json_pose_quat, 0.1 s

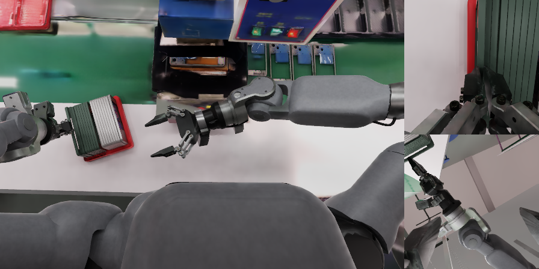R 206 157 250, -34 93 -10, -90 -29 32, 87. L 254 436 93, 20 8 -98, 34 -94 0, 6. Camera 110 24 880, 18 0 -98, 2 -100 0
{"right": {"position": [0.206, 0.157, 0.250], "rotation": [0.290, -0.530, 0.520, 0.604], "gripper": 0.087}, "left": {"position": [0.254, 0.436, 0.093], "rotation": [0.020, -0.979, -0.173, -0.108], "gripper": 0.006}}

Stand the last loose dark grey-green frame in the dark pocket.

{"right": {"gripper": 0.088}, "left": {"rotation": [0.020, -0.979, -0.173, -0.107], "gripper": 0.021}}
